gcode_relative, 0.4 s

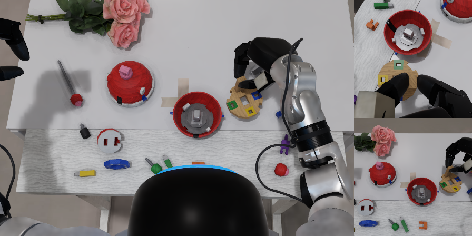R 355 -90 106, -18 48 -86, 93 37 2, 9, tips -7 70 124, -11 86 121, -48 36 55. L 301 274 308, -4 -61 -79, 90 -38 24, 12, tips 16 76 121, 16 93 127, 51 47 52. Camera -1 2 845, 35 5 -93, -1 -100 -6

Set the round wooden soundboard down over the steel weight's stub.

T1 G91 G1 X-11.7 Y53.5 Z27.2 A0.3 B0.4 C-9.6 S0.0
T2 G91 G1 X0.0 Y0.0 Z0.0 A0.0 B0.0 C0.0 S15.0
